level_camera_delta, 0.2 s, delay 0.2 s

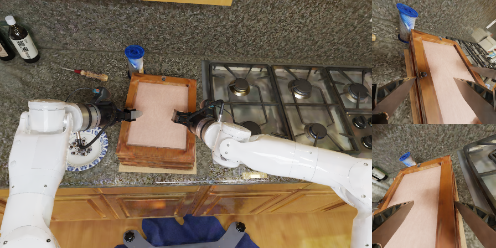R 83 750 482, -32 64 70, 93 37 8, 85. L -110 750 483, 56 62 55, 83 -44 -35, 85. Camera 878, 9 86 51, 99 -11 0

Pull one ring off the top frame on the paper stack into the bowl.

R508500500500500500499 L495498500500500500499
